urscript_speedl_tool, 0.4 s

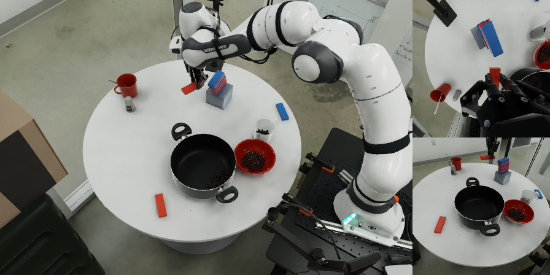R -29 1031 968, 2 100 0, 57 -2 -82, 29. Camera 1243, 1 82 57, 100 -1 0

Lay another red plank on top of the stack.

speedl(in_tool([0.108, -0.008, -0.015, 0.00, 0.02, -0.44]), a=5)
rq_move(254)
